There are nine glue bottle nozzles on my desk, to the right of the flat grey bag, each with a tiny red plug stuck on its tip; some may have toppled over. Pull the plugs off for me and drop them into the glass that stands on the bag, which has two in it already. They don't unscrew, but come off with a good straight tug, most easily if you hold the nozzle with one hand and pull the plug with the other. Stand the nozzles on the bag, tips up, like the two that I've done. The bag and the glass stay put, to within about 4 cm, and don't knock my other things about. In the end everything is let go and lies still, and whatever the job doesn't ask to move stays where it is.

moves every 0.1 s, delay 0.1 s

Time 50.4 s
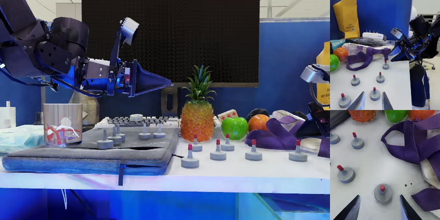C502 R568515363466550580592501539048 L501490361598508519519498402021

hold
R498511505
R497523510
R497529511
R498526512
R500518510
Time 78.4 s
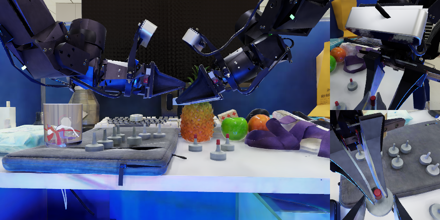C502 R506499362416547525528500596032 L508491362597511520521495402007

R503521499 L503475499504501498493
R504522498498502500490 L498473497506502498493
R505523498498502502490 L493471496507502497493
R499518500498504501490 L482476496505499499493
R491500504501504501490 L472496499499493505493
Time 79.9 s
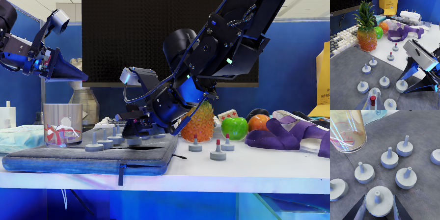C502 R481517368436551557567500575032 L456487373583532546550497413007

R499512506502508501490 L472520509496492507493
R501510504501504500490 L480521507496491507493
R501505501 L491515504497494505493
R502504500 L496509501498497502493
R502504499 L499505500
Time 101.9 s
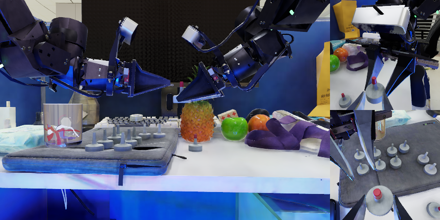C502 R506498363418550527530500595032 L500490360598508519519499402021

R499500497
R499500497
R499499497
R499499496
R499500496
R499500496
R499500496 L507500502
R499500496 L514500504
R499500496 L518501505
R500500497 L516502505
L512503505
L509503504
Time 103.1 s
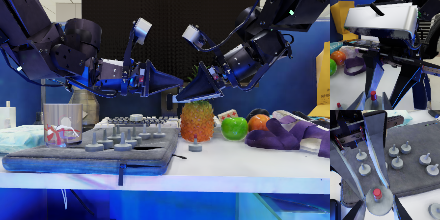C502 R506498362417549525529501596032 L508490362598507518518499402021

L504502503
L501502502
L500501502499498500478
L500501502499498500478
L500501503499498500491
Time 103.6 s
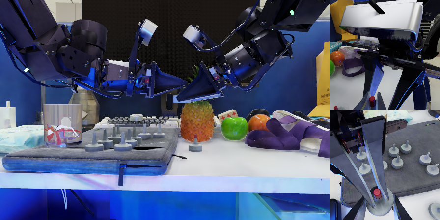C502 R506498362417549525529501596032 L509490362598508518518498402009

L499501503500499500492
R499505499 L499497503500499501492
R499509500 L499492502
R500513500 L499488502
R501515500 L499481502
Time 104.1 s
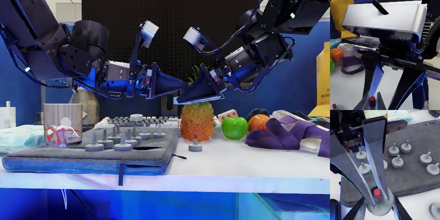C502 R506499362416548524528500596032 L509491362598510518518495402009

R502518501 L500476502503499498492
R503521501498503497490 L500473502505499498492
R504522501498503499490 L495471501506500497492
R504523500498504501490 L490468499507500496492
R502522504497506499490 L480469498506497499492
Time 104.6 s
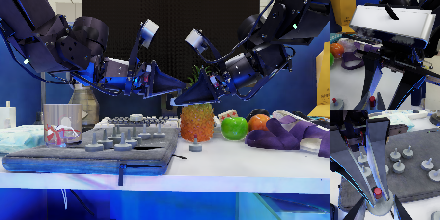C502 R505501362413543524526499596032 L508489362598512519519494402008

R497507511499506499490 L470485499501493504492
R491496520502510499490 L460503501496491507492
R488499522500514498490 L453506504496490508492
R485503526499516497490 L445506510497490508492
R484504530500517498490 L441507512498490508492
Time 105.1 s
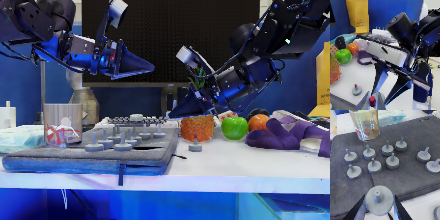C502 R501506368419547535541502591032 L488483364593519531533496406008

R483511531500517498490 L440510513497491508492
R484516531500517498490 L442510514496492508492
R488520525500518499490 L445510515497492507492
R493521520501518499490 L446510515497492507492
R497518515502516500490 L453513513497493507492
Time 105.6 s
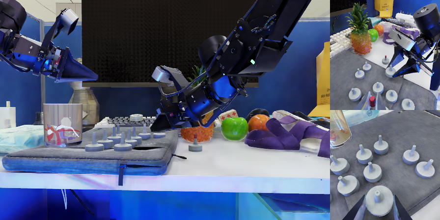C502 R494516378431551552561501579032 L459487373584531545549497413008

R500516511502513500490 L459515511496493507492
R502511508502509500490 L471518507496492507492
R502507507502505500490 L479520506497491507492
R503503505501503500490 L490514503498494505492
R503503503 L496507501499497502492
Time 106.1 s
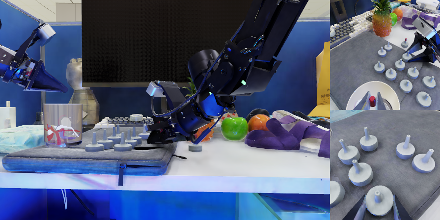C502 R493521380436549559568500573032 L446494377574541553559498419008

R503503502 L498502500
R503503502
R503503502
R503503502
R502503502
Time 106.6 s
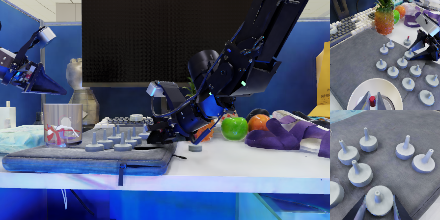C502 R493521380436549559568500573032 L446494377574541554560498420008

R502503501
R501502500
R501502500
R502503500
R502503500
R501502500
R501502500
R501502500
R501502500
R501502500499501499514 L500500500500500500514
R502502499499501499513 L500500499500500500514
R502502499499501499510 L500499499500500500511
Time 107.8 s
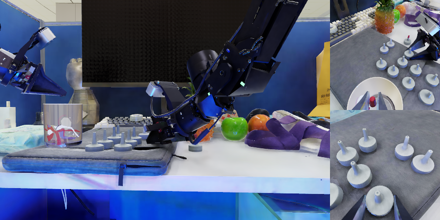C502 R493521380437549560569500573043 L445495376573541554560498420020

R503502500
R508492496 L500490496
R512481493 L500481492
R523468493500502500500 L516478486500502499500
R529455496502501502500 L531482482500503499500
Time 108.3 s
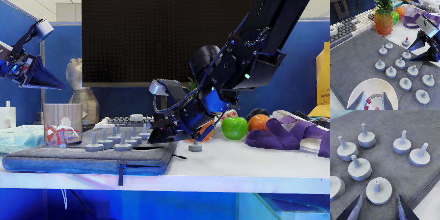C502 R498517378440553560571501571043 L446489374573541554560499420021

R543459505503501502505 L548492479501507495500
R552470511503500502505 L553498481503510492500
R548494517502501501500 L555501484504512491500
R536507520 L557500485505513490500
R513515516502499501500 L557503486504513490500
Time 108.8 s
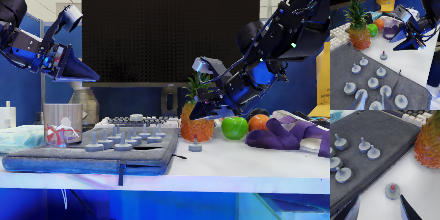C502 R520509383443552564575501566048 L469488365583533544548497412021

R498515513503499501500 L557503487504513490500
R493503509504499501500 L554502491504513489500
R495494506504499501500 L551502493505513489500
R497488505505498502500 L540499498505513489500
R497490503504498502500 L532496500506513489500
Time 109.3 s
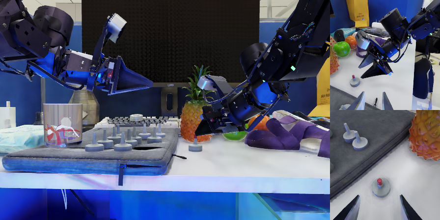C502 R522517386444553564576502565048 L494491360595517527528496404021

R496491502504498502500 L517496501504508493500
R496492501503498501500 L506498500501503497500
R496492501503498501500 L502497499
R497493501502498501500 L502499499
R497492501502498501500
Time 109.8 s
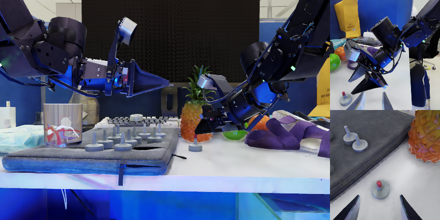C502 R522516387444552564576501565048 L500490360598508520520498402021

R497492501502498501500
R496492501503498502500
R496492501503498502500
R496491501503498502500
R496492501503498501500
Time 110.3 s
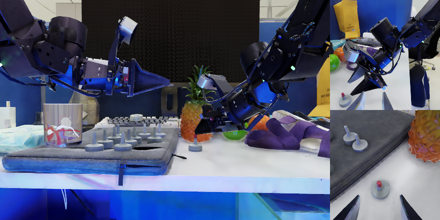C502 R522516387444552564576501565048 L500490360598508519519498402021

R496492501503498501500
R497492501503498501500
R497492501503498501500
R497492501503498502500
R492503505503498502500
R487513509503498501500
R487518510
R488514511503499502500
R491506510504499502500
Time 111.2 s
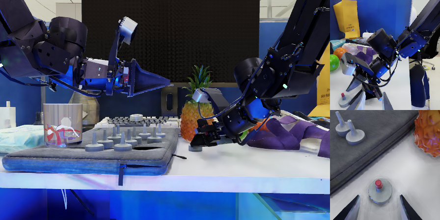C502 R519525389443553563575501566048 L500490360598508519519498402021

R493502508504499502500
R496500504
R497499501
R498499500500499500460
R498500500500499500460
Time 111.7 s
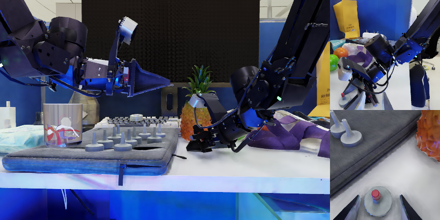C502 R518527392443550565575500566033 L500490360598508519519498402021

R497500499500499501467
R497500499500499501469
R498487496500499501469
R500475493500498500469
R498458486500491500490
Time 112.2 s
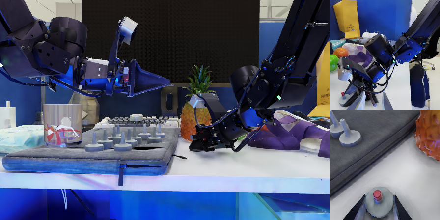C502 R518526391444551565576501565032 L500490360598508519519498402022

R495444481502483500490
R488442466502478501490
R483446455502477501490
R478460449501476501490
R476472448501475502490
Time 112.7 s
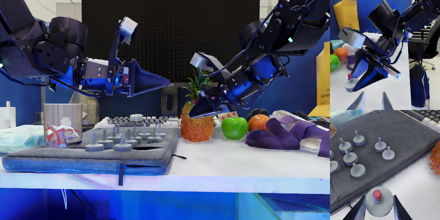C502 R514504378430552549558501582032 L500490360598508519519498402022

R480483455502476502490
R484486464503477503490
R490488479503484503490
R494489491503492503490
R496489497503496503490
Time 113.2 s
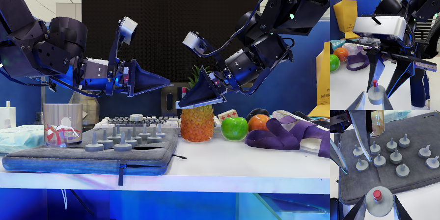C502 R507500362419552526532503595032 L500490360598508519519498402022

R496490498503497503490
R496490498503497503490
R497490499503497503490
R497490499503497503490
R497490498503497503490
R497490499502498503490
R497490499502498503490
R497490499503498503490
R497490499503497503490
R497490499502497503490
R497490498502498503490 L507503502
R497490499502498502490 L515506504
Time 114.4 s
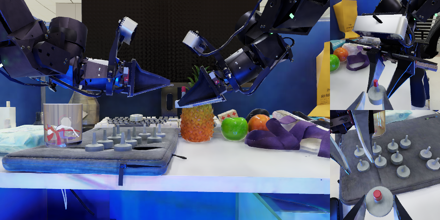C502 R507500362418552525531502595032 L501490360598508519519498402022

R497491499503498502490 L518507505
R497491499503498502490 L518505505
R498491499503498502490 L513502505
R498491499503498502490 L510501504
R497490499503498503490 L504501504
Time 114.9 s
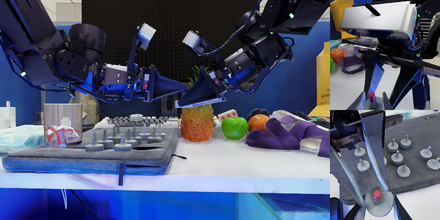C502 R507500362418552525531503595032 L509492362598508518518498402022

R497491499503498503490 L501501503
R497490499503498502490 L500501502500499500478
R497490499502498502490 L500500502500499500478
R497490499502498502490 L500500502500499500491
R497490499503498503490 L500500502500499500493
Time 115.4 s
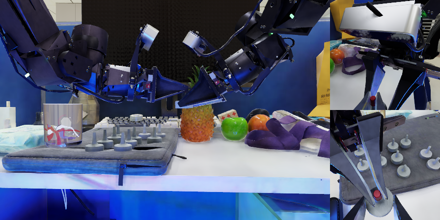C502 R507500362418552525531503595032 L509492362598508518518498402008

R497494499503498503490 L500496502500499500493
R497499499503498503490 L500492502500499500493
R497503499502498502490 L500487501
R498507498501498502490 L500482501
R499510498 L500478501
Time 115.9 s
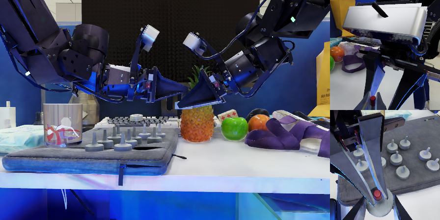C502 R507501362417550526531501595032 L509493362598510519519495402007

R500513498 L501474501504500499493
R501513498500500502490 L496472499506501498493
R502514498501500504490 L491470498507501497493
R498514496499502502490 L480471497506498499493
R491499497501502502490 L470487498501493504493
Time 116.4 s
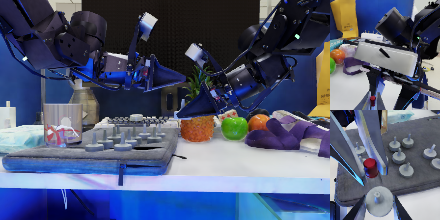C502 R507508361416547526531503595032 L506484362598509520520498402008

R485490499503505502490 L459502501497491507493
R481491495503508501490 L452504505497490508493
R478495495502510500490 L444505510497490508493
R475497495502510500490 L441506512497490508493
R477504496502511500490 L441508513496491508493
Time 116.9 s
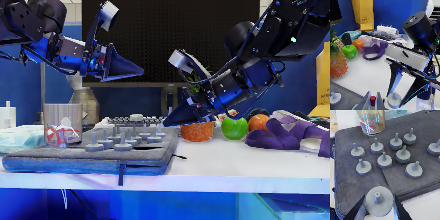C502 R499510359420549535541503591032 L485485365592520533534497406008

R479509497503511501490 L442508514496492508493
R485512500503511501490 L444508515496492507493
R490515501502511501490 L445508515497492507493
R494512503502510502490 L452511513497493507493
R496508504503508502490 L458515511496493507493
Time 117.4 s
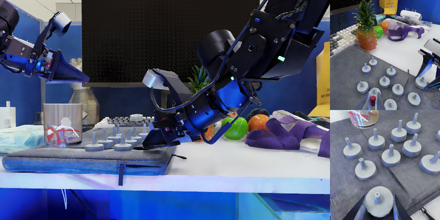C502 R492519356430552548557501582032 L457488374583532546550497413007

R497503503503504502490 L471519507496492507493
R498503501 L479519505497491507493
R499503500 L490513502498494505493
R500502499 L495506501499497502493
R500502498 L498502500
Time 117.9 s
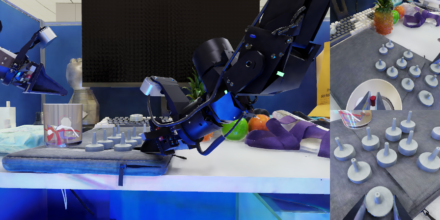C502 R492521357431549554561500579032 L446494377574541553559498419007

R500503498
R500503498 L499501499
R500502498
R500502498
R500503498
R500503498
R500502498
R500502498
R500503497
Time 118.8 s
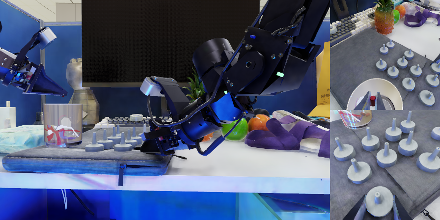C502 R492521357431549554561499579032 L446495377574541554560498420007

R500502498
R500502498499499500514 L499500499500500501515
R501502497499499500513 L499500499500500501515
R501502497499500500510 L500500500500500500511
R500503496
R506493493 L498494498
